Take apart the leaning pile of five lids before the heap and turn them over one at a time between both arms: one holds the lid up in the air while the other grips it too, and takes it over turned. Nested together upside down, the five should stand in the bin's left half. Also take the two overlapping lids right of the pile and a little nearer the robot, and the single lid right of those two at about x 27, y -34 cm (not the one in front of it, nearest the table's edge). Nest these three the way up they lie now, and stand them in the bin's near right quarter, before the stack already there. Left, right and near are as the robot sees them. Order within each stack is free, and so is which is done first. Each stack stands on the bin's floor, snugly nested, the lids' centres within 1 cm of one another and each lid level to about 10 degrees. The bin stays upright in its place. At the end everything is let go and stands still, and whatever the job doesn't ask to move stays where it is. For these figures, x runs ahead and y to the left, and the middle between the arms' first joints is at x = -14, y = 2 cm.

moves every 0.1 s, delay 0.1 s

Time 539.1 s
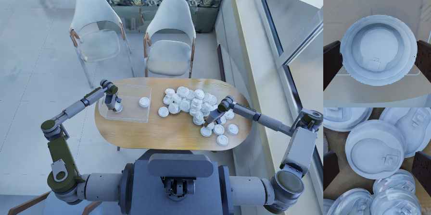C564 R581813366483598490419480445086 L410807400499600500489500401079

R499503499 L500502500
R500503499 L500502500
R500503499 L500502500
R500502500 L500502500
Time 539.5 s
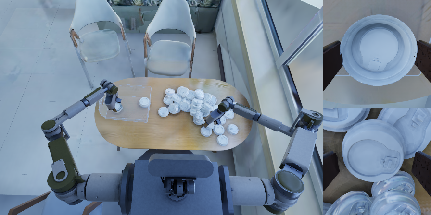C564 R580814365481598489419479445086 L410808400499600500489500401079

R500502500 L500502500
R499502500 L500502500
R499502499 L500502500
R500502499 L500502500
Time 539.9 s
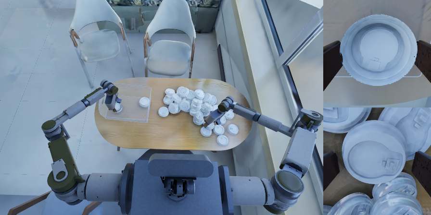C564 R581815365481598489419478446086 L410809400499600500489500401079

R500503499 L500502500
R499502500
R500502500 L500502500
R500502500 L500502500
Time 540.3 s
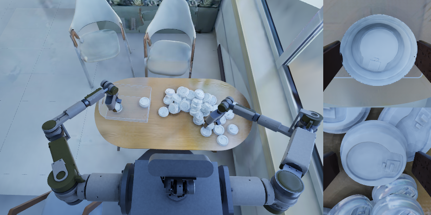C564 R580816365481598489419478446086 L410810400499600500489500401079

R500503499 L500502500
R499502499 L500502500
R500501500
hold
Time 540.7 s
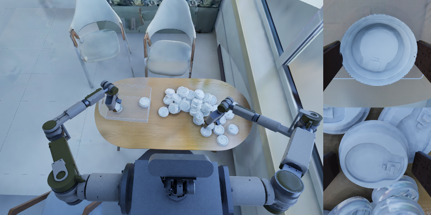C564 R580817365481598489419478446086 L410811400499600500489500401079

hold
hold
R500500499499500500460 L500500500500500500514
R500500500499500500460 L500500500500500500505
R499500500500500500460
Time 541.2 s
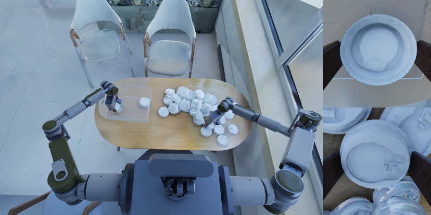C564 R581817365481598489419478446075 L410811400499600500489500401083

R499500499500500500460
R500500500500500500460
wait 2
R500495498 L500495500
R500490497 L500491500
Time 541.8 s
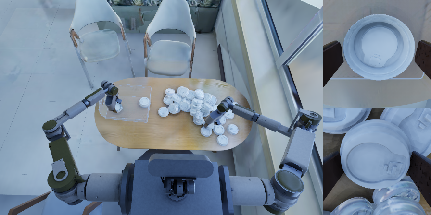C564 R580817365481598489419478446075 L410811400499600500489500401084

R500489496 L500490501
R501489494 L500489501
R501490493501500499490 L500488500
R500490494502500497490 L500489500
